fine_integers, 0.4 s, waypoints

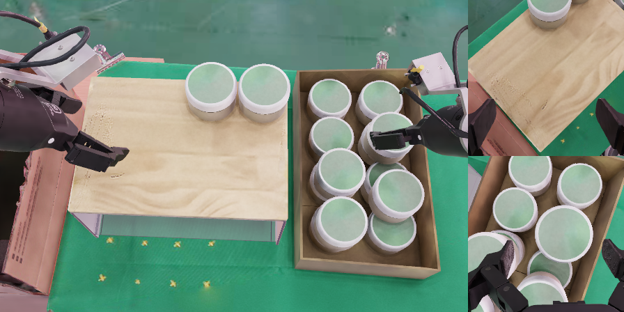R 629 -243 177, 43 17 -89, 35 -94 0, 96. L 533 221 336, 34 -32 -88, -69 -73 0, 96. Camera 235 28 969, 39 1 -92, 4 -100 0
62947,-24270,17715,-29197,-5257,-7195,9640,53336,22079,33559,26810,-10700,6683,9640

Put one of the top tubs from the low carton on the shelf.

65108,-25014,11208,-29773,-3308,-7394,9640,53328,22070,33564,26810,-10700,6683,9640
